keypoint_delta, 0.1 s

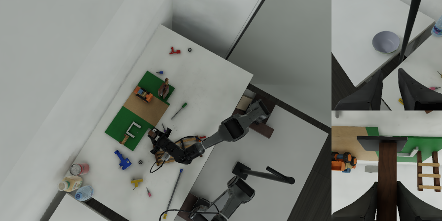R -66 1330 106, -67 54 51, -59 3 -81, 22. L -16 1181 -359, -73 64 -23, -30 1 95, 21. Camera 1440, 0 99 17, 100 0 0

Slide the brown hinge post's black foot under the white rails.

R473489496474494475500491508 L500500500498500504501500496
